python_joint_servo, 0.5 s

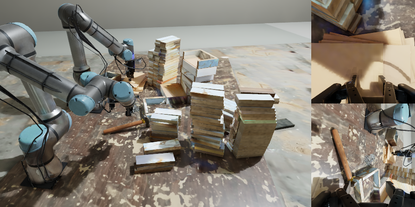R joints 85 -101 126 -100 -42 -19, 351 -3 224, -10 76 -64, -8 64 77, 77. L joints 132 -92 135 -135 -88 -130, 188 668 62, 0 5 -100, -13 -99 -5, 51. Camera 613 -978 819, -12 85 -51, 99 14 0
right.servo_j([1.490, -1.767, 2.198, -1.747, -0.732, -0.331])
right.gripper.move(0.077)
left.servo_j([2.311, -1.609, 2.359, -2.361, -1.537, -2.269])
left.gripper.move(0.051)

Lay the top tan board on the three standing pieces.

right.gripper.move(0.076)
left.servo_j([2.326, -1.695, 2.322, -2.239, -1.538, -2.254])
left.gripper.move(0.030)
